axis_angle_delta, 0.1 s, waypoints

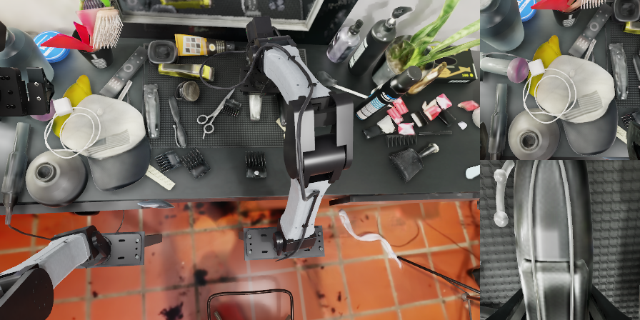R 418 -171 32, 14 -3 -99, -3 -100 3, 38. L 274 278 321, 49 2 -87, 1 -100 -2, 98. Camera 40 -27 814, 22 -11 -97, -3 -99 11

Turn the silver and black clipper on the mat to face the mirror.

right position: 0.5 0.1 0.1; rotation: 0.38 -0.39 0.84 2.6; gripper: 0.0
left position: 0.0 0.0 0.0
